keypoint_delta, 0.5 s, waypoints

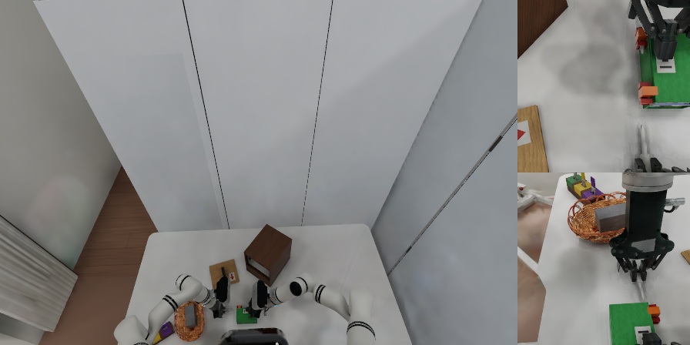R -81 1210 350, -62 78 -1, -2 0 100, 0. L -200 1252 360, 24 97 2, 6 0 -100, 9. Camera 1271, -2 72 69, 100 3 0

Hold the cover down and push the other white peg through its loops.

R502501500501502500501502500 L512474503499500507501500489
